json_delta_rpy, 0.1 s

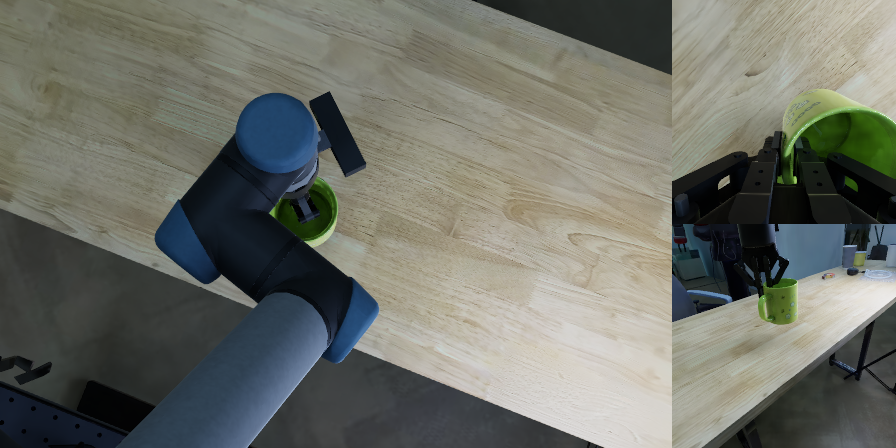R 530 -30 121, -1 0 -100, -68 -73 0, 8. Camera 366 -151 1294, 12 4 -99, 36 -93 0

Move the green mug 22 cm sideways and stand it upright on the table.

{"arm": {"position": {"x": -0.2, "y": 23.9, "z": -0.4}, "grip": 0.01}}
